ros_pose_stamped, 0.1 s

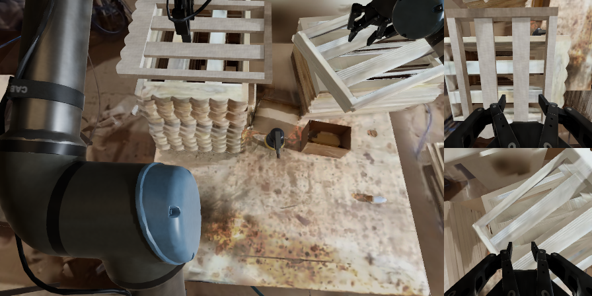R 758 -130 319, 18 5 -98, -17 -98 -8, 47. L 721 326 371, 0 0 -100, -100 1 0, 74. Camera 194 203 829, 40 4 -91, 5 -100 -2
right_pose: {position: {x: 0.7579, y: -0.1302, z: 0.3192}, orientation: {x: -0.992, y: 0.089, z: -0.086, w: 0.034}}
right_gripper: {position: 0.0466}
left_pose: {position: {x: 0.7211, y: 0.3262, z: 0.3707}, orientation: {x: -0.705, y: 0.710, z: 0.000, w: 0.001}}
left_gripper: {position: 0.0745}

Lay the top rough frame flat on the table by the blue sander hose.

right_pose: {position: {x: 0.7664, y: -0.1860, z: 0.3190}, orientation: {x: -0.969, y: 0.233, z: -0.089, w: -0.003}}
right_gripper: {position: 0.0472}
left_pose: {position: {x: 0.7212, y: 0.3262, z: 0.3706}, orientation: {x: -0.705, y: 0.710, z: 0.001, w: 0.001}}
left_gripper: {position: 0.0746}
